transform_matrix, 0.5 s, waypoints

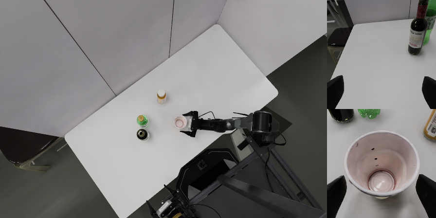R 314 4 61, 57 57 -60, 71 -71 0, 89. L 114 334 253, 85 14 -51, 7 -99 -15, 99. Camera 257 195 1397, 14 -11 -98, -60 -80 0
right matrix: 0.423 0.706 0.568 0.314 0.423 -0.708 0.565 0.004 0.801 0.001 -0.598 0.061; gripper: 0.089
left matrix: 0.526 0.067 0.848 0.114 -0.094 -0.986 0.137 0.334 0.845 -0.152 -0.512 0.253; gripper: 0.099

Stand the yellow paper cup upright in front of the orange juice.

right matrix: 0.422 0.703 0.572 0.287 0.418 -0.711 0.565 -0.025 0.804 0.001 -0.594 0.123
